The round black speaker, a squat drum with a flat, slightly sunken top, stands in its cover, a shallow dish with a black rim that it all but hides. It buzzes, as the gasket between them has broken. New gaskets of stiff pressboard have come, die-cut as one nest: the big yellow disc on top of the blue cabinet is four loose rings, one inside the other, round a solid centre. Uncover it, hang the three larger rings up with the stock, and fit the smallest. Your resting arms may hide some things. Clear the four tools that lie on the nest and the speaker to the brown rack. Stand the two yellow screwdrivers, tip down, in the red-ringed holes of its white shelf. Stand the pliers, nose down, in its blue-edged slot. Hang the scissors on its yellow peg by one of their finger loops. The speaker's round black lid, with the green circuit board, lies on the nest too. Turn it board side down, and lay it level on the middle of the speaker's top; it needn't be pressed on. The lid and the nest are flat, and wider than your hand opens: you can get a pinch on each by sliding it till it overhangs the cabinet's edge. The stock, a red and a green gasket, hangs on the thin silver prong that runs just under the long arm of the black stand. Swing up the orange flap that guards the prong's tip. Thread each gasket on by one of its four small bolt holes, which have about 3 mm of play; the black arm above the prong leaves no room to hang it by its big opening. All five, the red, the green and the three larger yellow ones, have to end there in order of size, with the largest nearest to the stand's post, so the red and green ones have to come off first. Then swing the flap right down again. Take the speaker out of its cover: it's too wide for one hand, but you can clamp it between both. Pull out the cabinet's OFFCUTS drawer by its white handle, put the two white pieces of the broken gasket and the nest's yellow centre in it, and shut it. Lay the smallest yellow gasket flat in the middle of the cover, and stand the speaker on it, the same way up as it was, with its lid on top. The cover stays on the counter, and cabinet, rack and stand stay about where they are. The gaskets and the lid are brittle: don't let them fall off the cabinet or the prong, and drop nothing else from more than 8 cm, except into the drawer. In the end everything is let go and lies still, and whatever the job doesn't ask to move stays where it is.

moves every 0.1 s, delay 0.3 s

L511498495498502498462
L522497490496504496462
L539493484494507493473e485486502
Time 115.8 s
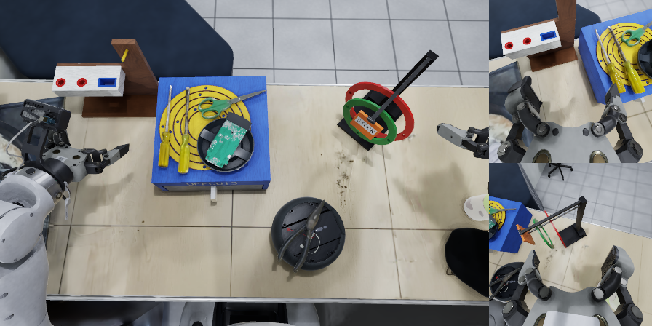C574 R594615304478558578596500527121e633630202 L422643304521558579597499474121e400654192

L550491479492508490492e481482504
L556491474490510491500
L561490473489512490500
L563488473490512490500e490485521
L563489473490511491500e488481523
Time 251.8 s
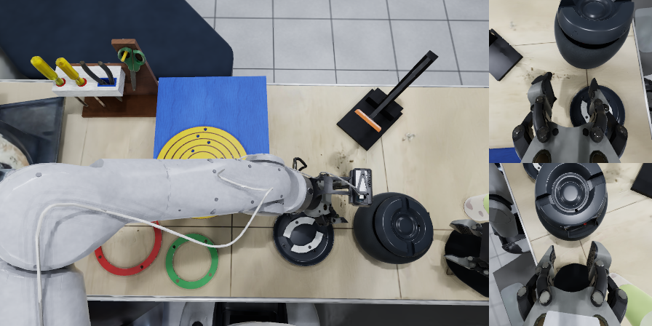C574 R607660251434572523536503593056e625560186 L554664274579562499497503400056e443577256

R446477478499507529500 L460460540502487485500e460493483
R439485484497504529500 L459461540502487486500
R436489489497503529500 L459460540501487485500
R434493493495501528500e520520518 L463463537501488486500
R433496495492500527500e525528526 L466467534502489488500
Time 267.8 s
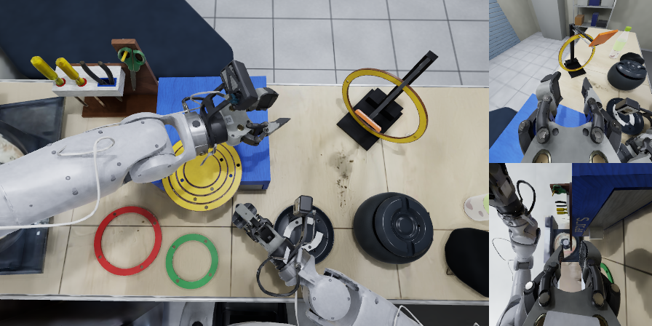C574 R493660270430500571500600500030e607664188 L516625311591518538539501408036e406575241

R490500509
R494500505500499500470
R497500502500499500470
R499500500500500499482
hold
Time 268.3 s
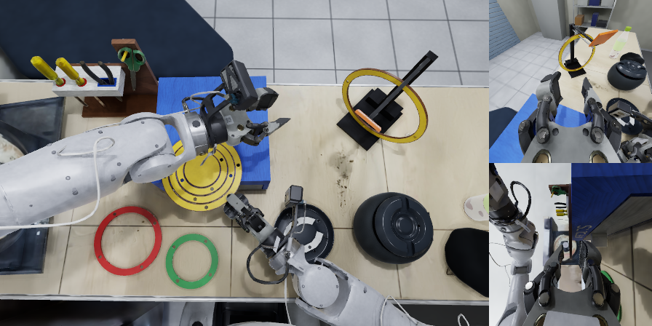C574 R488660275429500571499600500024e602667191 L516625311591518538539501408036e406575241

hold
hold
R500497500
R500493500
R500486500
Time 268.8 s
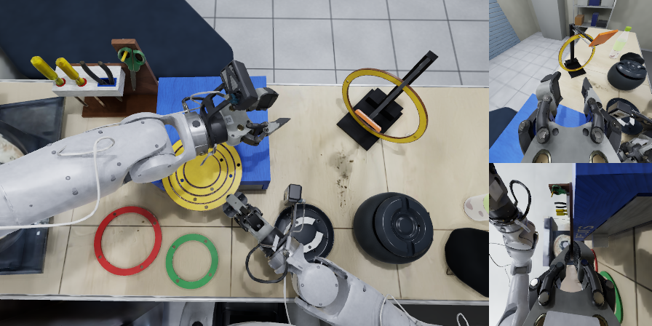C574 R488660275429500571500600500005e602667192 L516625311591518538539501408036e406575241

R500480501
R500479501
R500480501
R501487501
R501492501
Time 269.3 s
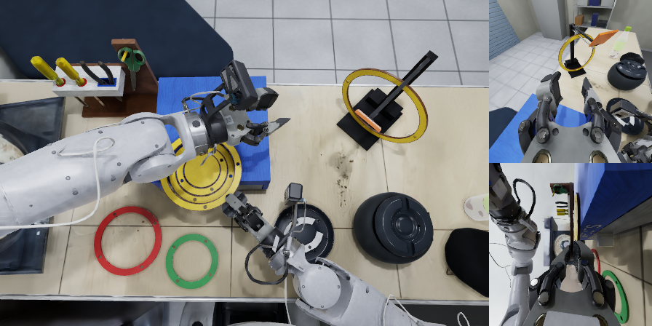C574 R488656275429501571501600499005e601667193 L516625311591518538539501408036e406575241

R501497501
R500498501
R500498501
R501498501
R501498501
R501498501
R501498501
R501498501
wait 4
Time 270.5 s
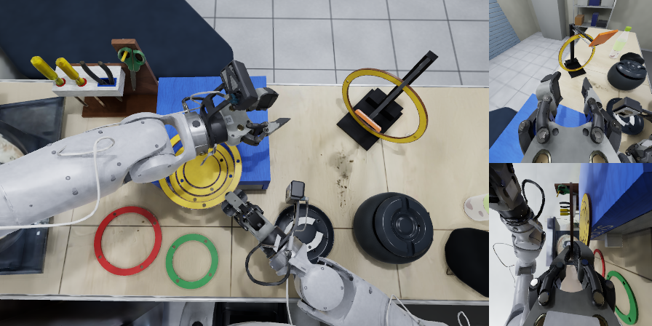C574 R488652275429500571500600500005e603666194 L516625311591518538539501408036e406575241

hold
R508495496501495497496
R517491492502490494496
R533484488504485490496
R542482485505481487496
R552481485509479484496
R558484486512478482496
R562488491515481480496
R563491495517484480496e534395487
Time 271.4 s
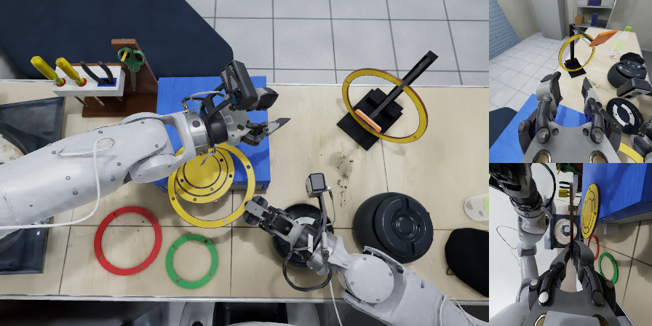C574 R500644268413507549512599506005e621650195 L516625311591518538539501408036e406575241

R563494499519488479496
R564495503520490477496
R560496507520494476496e484397482
R557494513522497476496e480427477
R550497517522500476496
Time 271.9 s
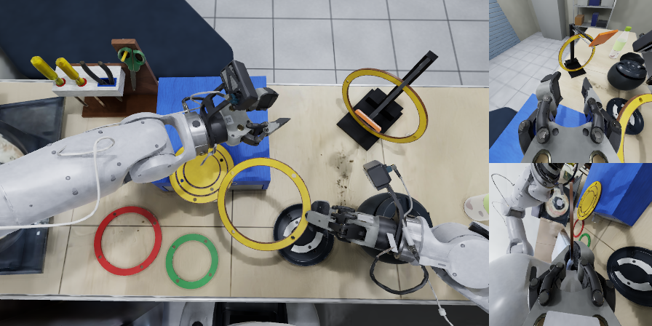C574 R528635263406523524531585542005e639602191 L516625311591518538539501408036e406575241

R544496523522502478496
R535499528521503478496
R529503532521505478496
R518509536519505479496
R510515537517505481496
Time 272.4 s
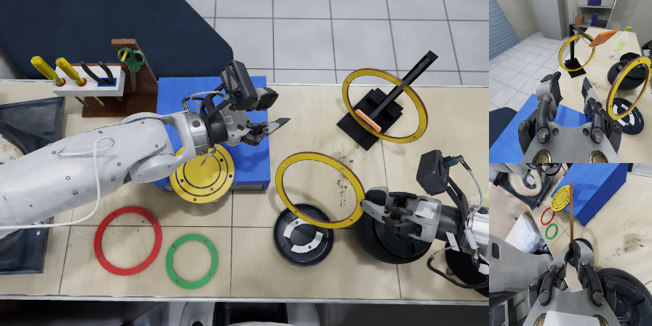C574 R553633270419548534556545570005e633573182 L516625311591518538539501408036e406575241

R507512532511503488496
R510509526506502494496e510522516
R516504523503502497496e508519511
R515501519
R510500512
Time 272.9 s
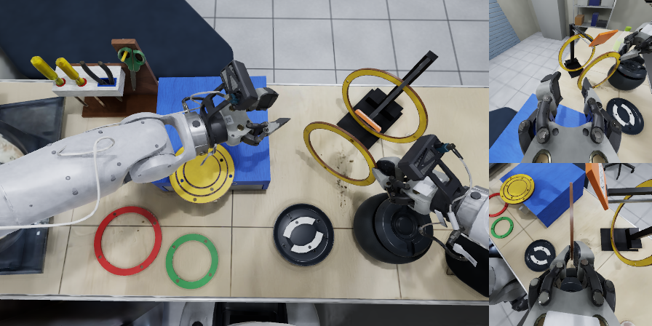C574 R561638287440558555569503572005e634576186 L516625311591518538539501408036e406575241

R505501505
hold
hold
hold
hold
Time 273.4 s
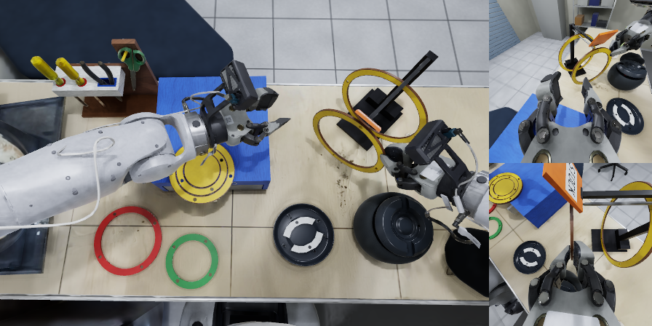C574 R566639293442558557570501571005e636581189 L516625311591518538539501408036e406575241

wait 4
R504501504
R508501507502501500496
R508501508
R507501506
R507501506
R507500507
R504500505
hold
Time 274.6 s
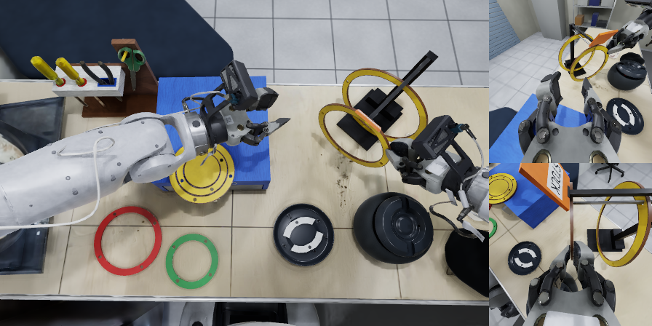C574 R569639297442557558571500570005e637583189 L516625311591518538539501408036e406575241

hold
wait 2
R505500505 L492504494501502504500
R511500511 L483508488502505509500
R517500516 L469511480504508515500
R518500518 L461513475506510520500
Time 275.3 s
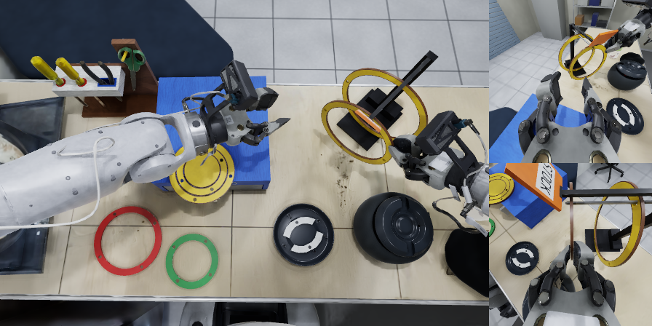C574 R571639298442557558571500571005e637584191 L516625310591519538538501408036e405575240

R518500519 L453515471507511524500
R518501518 L450515468508512526500
R516501516 L448514467508512527500
R514502513 L448513466507513527500
R507502507499500500514 L449514466507513527500
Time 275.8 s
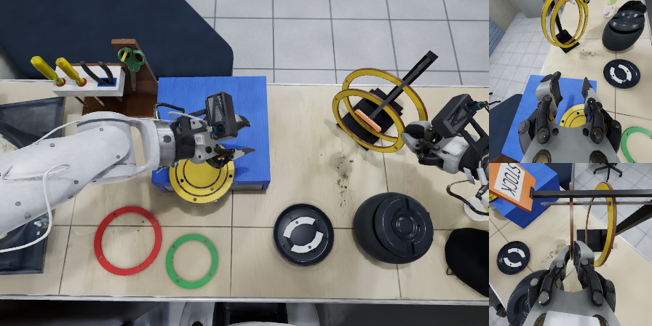C574 R579639306442557558571500571005e638586195 L498634297585547524517519403036e397568229

R502501502499500500513 L450516466508513526500
R500500500500500500511 L452519466507513526500e493490470
L453522467507512526500e498487474
L453529470506513528500
L455534471505513528500
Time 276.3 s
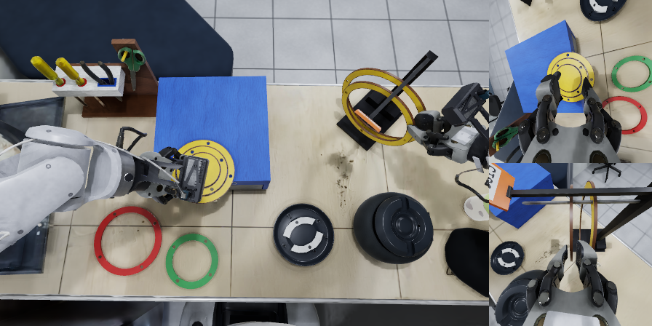C574 R583640310442557558571500571016e637585198 L471644279556581514480530407036e390563213

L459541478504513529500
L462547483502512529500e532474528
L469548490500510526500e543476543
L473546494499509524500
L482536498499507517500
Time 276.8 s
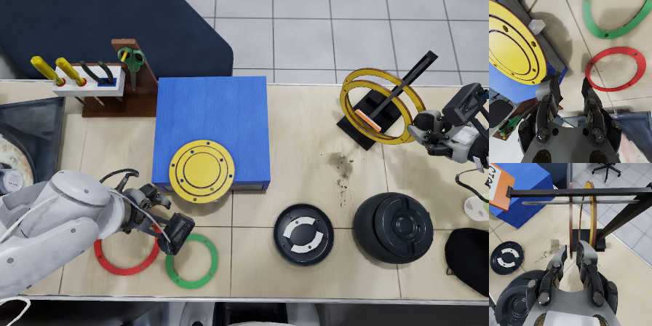C574 R583639310442557558571500570017e637585198 L448661267513598516447520418036e393558209

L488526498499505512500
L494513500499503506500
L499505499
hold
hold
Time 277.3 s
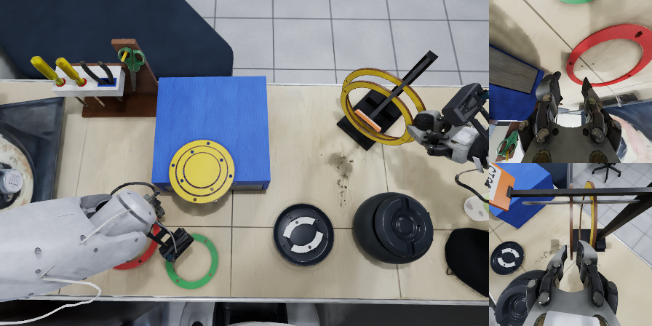C574 R583640310442557558571500571017e637585198 L438678265483597517434501425036e408553227

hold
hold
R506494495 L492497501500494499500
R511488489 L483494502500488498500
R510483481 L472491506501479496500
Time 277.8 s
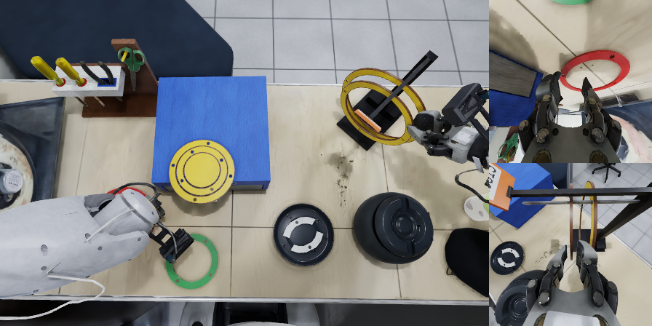C574 R583640310442557558571500571017e637585197 L437679265482597516433500426036e409554228

R505482475502500502500 L467489508501473495500
R495484465504499503500 L465490510501468495500
R490488457504500502500 L467491510501466495500
R489493454502500501500 L470494510501466495500
R491494456502500501500 L473495509500466496500
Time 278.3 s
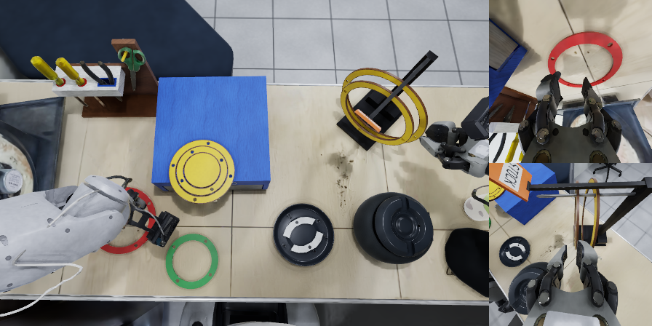C574 R586635301441556558571501571017e637586187 L426675267484598510460503408036e404553222

R493495466502500501500 L476498508498466498500e509496507
R496497476 L477500509498466499500e513496513
R499498488 L478504508497467501500
R500499496 L480506507496467503500
L486510507495470505500
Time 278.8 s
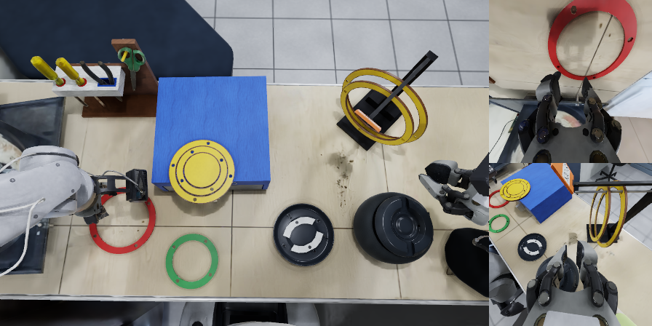C574 R581631283438551560570501571017e630572171 L415673270488599501516503401036e402553219

L490513507495473506500
L495512505496481506500
L497510504496488505500
L499506502498494502500
L499503501
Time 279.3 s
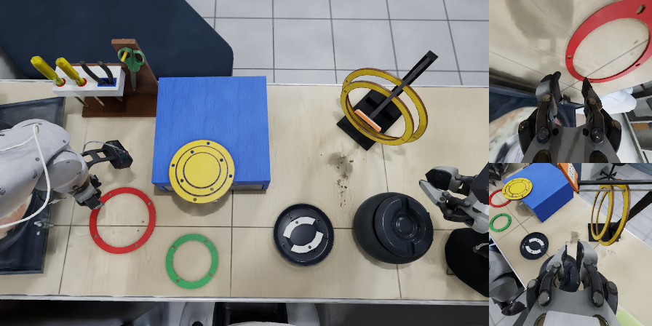C574 R580631280438551560570500571017e629570168 L406677274486598486569500428036e410555231

hold
hold
L500509500
L500518499
L501520498
L501519499
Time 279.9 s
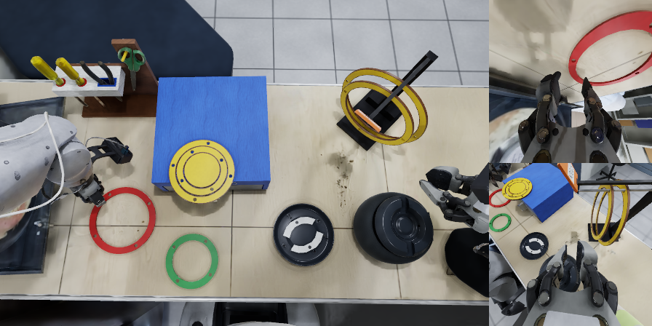C574 R580631280439551560570500571017e629570168 L406680275484597482575500433036e412558235

L500513500
L499507499
L500502500500501501464
L500502500500500500464
L502502498499500500478
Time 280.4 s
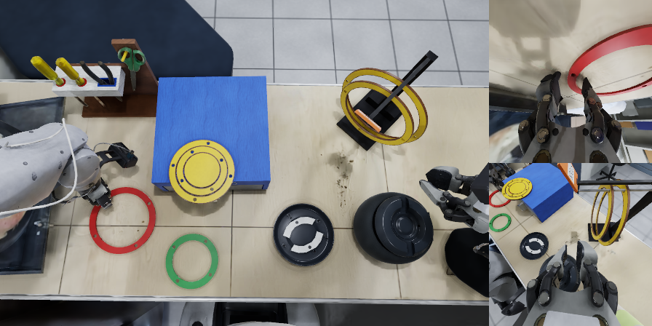C574 R580631280439551560570500571017e629570168 L406687275484597482575500434036e412563239

L501501498499500500487
L501501498499500500487
L501501498500500499487
L501493498
L501485498
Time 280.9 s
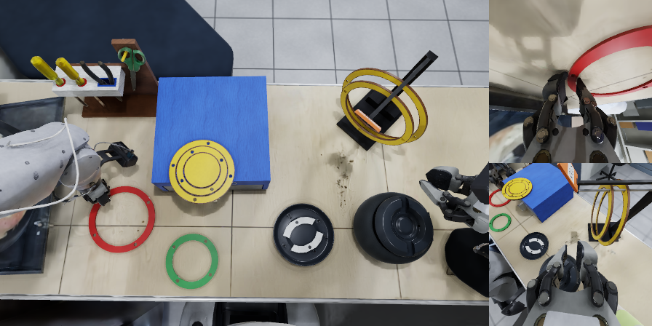C574 R580631280439551560570500571017e629570168 L406688276483597482575501433014e412563239

L500481500
L500482500
L500489500e504492497
L500496500e505496500
hold
hold
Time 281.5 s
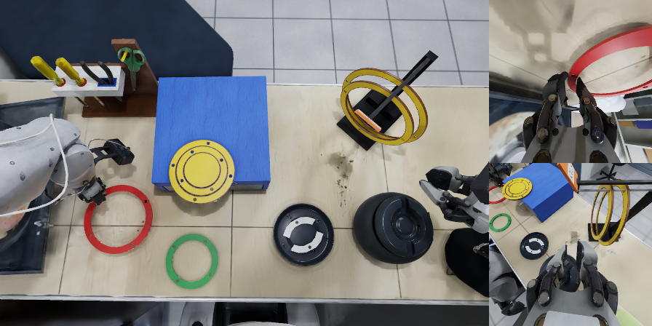C574 R580631280439551560570500571017e629570168 L406681275484597482575500434014e412559236

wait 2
L508490497501501494490
L516481494502502489490
L526469493504501481490
L535461492506501475490
L543459498507498474490
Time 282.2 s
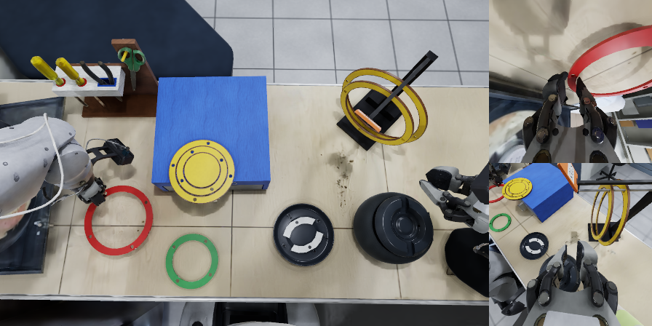C574 R580631280439551560570500571017e629570168 L408678274489598483574496433014e411557233

L550460503507497474490
L553465509506496476490
L555469512505495479490
L557474516505494481490
L557477518505494483490
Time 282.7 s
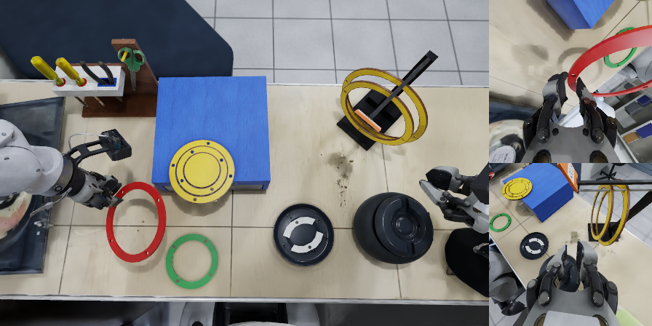C574 R580631280439551560570500571017e629570168 L430660273531595493568472432014e401552216

L557480519505493485490
L558483520504493486490
L559486520504493488490
L559488520505493489490
L560490519506494489490
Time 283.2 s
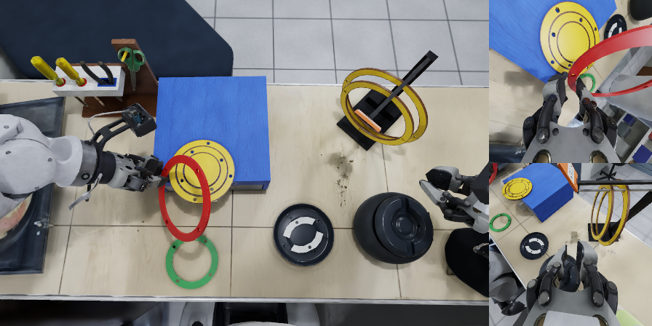C574 R580631280439551560570500571017e629570168 L459647283560580507565457437014e400553216

L560493520507493490490
L560497520508493491490e527499526
L561499518509493492490e531500529
L560506518512493493490
L562510516514494493490
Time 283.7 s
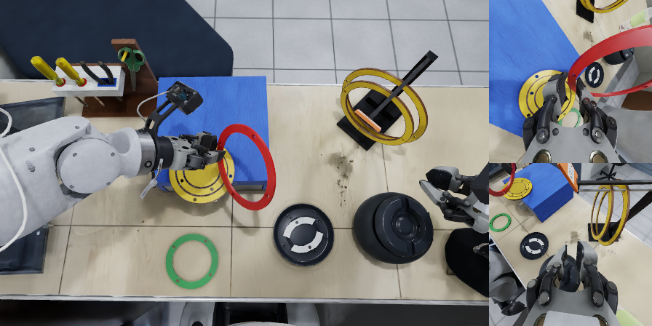C574 R580631280439551560570500571017e629570168 L489641296572564527565452441014e407554226

L560518514516495494490
L560522513519495494490
L555529512520496496490
L552533509520497497490
L542526511514498498490
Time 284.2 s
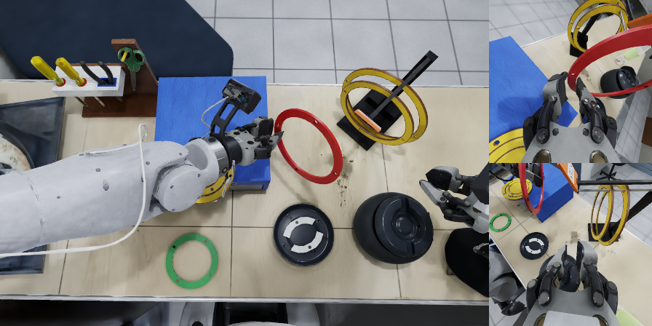C574 R580631280439551560570500571017e629570168 L515642306574546550567458439014e423557241

L534518512508500498490
L524506517504500499490
L519503516e520508502
L511499511e513502500
L504499504
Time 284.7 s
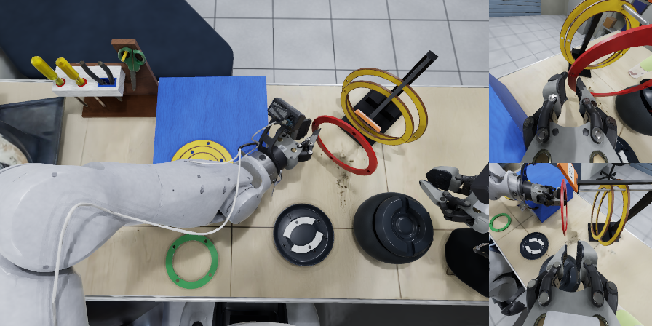C574 R580631280439551560570500571017e629570168 L539654315572525565569475432014e446576256

hold
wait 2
L502500504
L505500508501500501490
L507500508
L507500507
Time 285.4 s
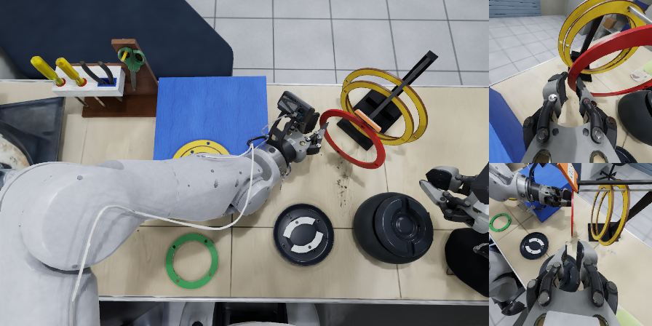C574 R580631280439551560570500571017e629570168 L543654318572525565569475432014e450578256

L507500506
L507499506
L505500503
L502500501
hold
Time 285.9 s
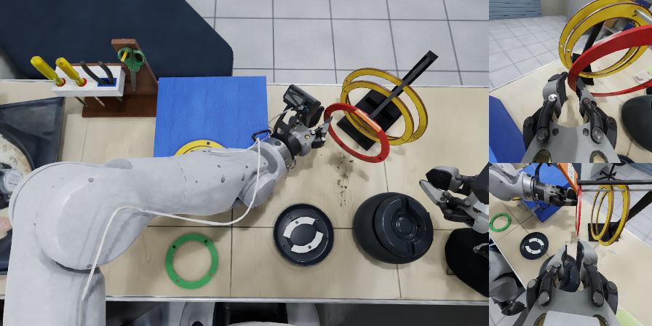C574 R580631280439551560570500571017e629570168 L546654322572525565569476432014e453579257

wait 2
L507500506
L512500512
L517499516
L518500518
L517500516
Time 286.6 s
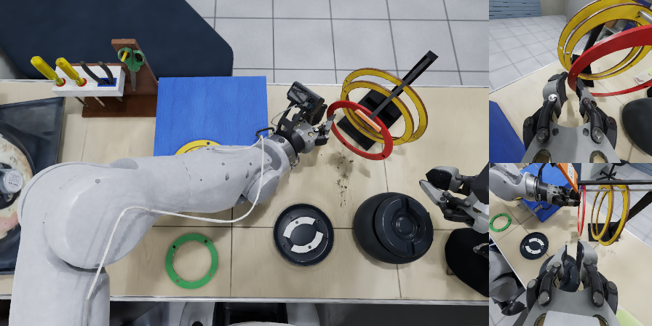C574 R580631280439551560570500571017e629570168 L548654324572525565569476432014e455581257

L514500514
L508500508500499499519
L502500503501499499519
L500501500500500500516
hold
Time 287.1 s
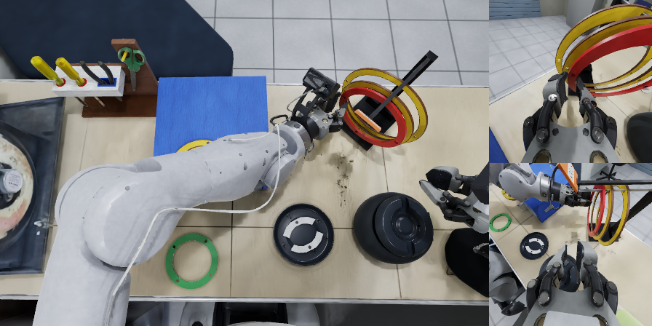C574 R580631280439551560570500571017e629570168 L556654331572525565569476432015e460586257

hold
hold
hold
hold
hold
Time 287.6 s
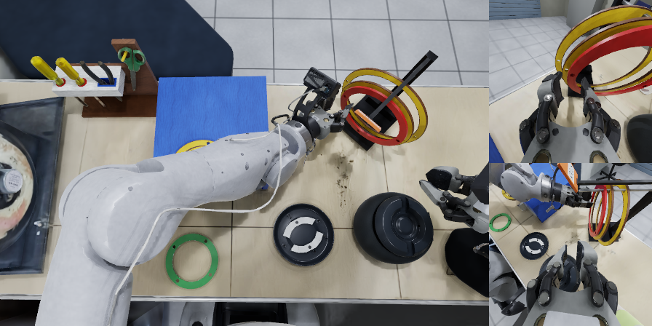C574 R580631280439551560570500571017e629570168 L556655332572524565569475432032e460586257

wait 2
R489503499497501505513 L492500493
R478506498494502510513 L484500485
R460512497489502515509 L476501479
R449515497485503519500 L473500476
R438517495482503523500 L472498475
R434519495480503524500 L471495477500501501500
R431519494479503525500 L467480483502504502500
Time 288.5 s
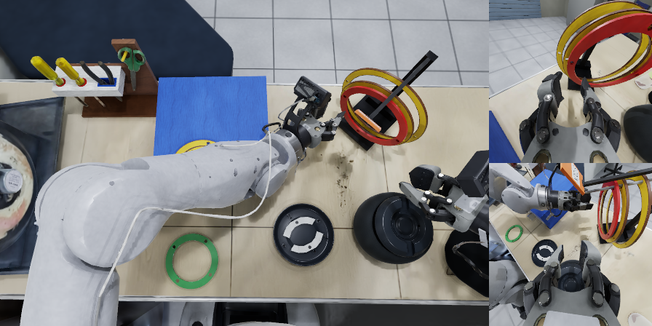C574 R570634280434547558572520566030e631574173 L550654325572524565569476432032e455581257

R430517494478504525500 L463466489503507502500
R429516493479506525500 L459455493506512502500
R428513493480508526500 L456452492509516503500
R428512490482510528500 L457456495512516503500e472468476
R428512488483513528500 L462461496513515503500e478477479
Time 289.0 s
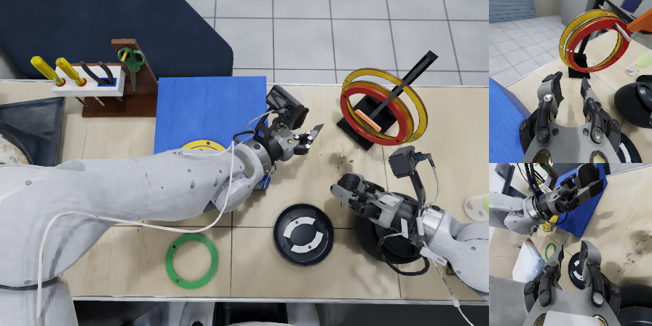C574 R540644279423539551561567542030e638600189 L535645315578524558563479425032e443569252

R430516484486514527500 L471473498511511502500
R430516481490515528500 L478478501510507500500
R438520480492514526500 L489490500505504500500
R445520481494513524500 L496496502
R460517486497510517500
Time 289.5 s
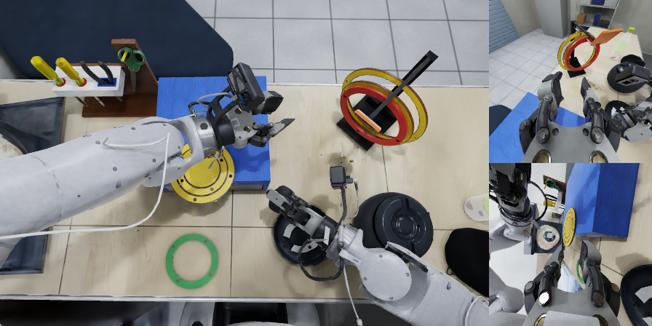C574 R508652275424519562531595509030e625646196 L518627311590518539540498409032e430556243

R469514488497507512500
R484507494499503506500
R493503496
hold
hold
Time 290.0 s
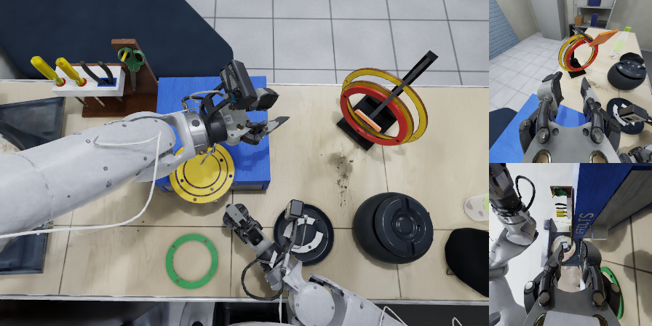C574 R488660269434500575501600501030e601668188 L516625311591517538538501408032e429556242

hold
R495500506
R490501511
R489499514
R490498513
R492498512
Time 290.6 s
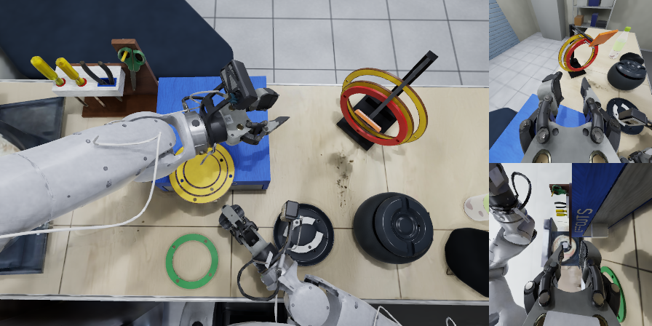C574 R486661270434500575500600500030e599669188 L516625311591517538538500408032e429556242

R492499511
R496499507500501501470
R498499503500501501470
R500499501500500500482
hold
